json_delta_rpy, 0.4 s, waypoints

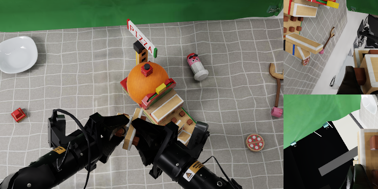R 285 36 273, 72 67 -20, -44 22 -87, 31. L 292 74 273, 54 -71 -45, 44 -22 87, 42. Camera 94 41 929, 38 -3 -92, -7 -100 0

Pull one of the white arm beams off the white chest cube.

{"right": {"position": {"x": -4.6, "y": -14.7, "z": -2.0}, "rotation": {"roll": 0.1, "pitch": 0.1, "yaw": -0.5}, "grip": 0.18}, "left": {"position": {"x": 10.7, "y": 20.7, "z": 2.9}, "rotation": {"roll": 0.5, "pitch": -0.8, "yaw": 2.2}, "grip": 0.29}}
